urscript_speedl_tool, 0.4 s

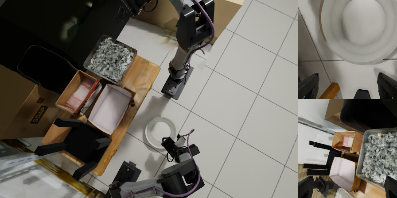R -115 558 424, -76 47 -45, 9 76 65, 80. L 115 1036 -94, -30 90 33, 59 45 -67, 68. Camera 1260, 0 98 18, 100 0 0

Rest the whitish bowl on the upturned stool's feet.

speedl(in_tool([0.000, 0.000, 0.000, 0.00, 0.00, 0.00]), a=5) # right
rq_move(26) # right
speedl(in_tool([0.116, 0.175, 0.087, -0.26, 0.40, -0.81]), a=5) # left
rq_move(75) # left
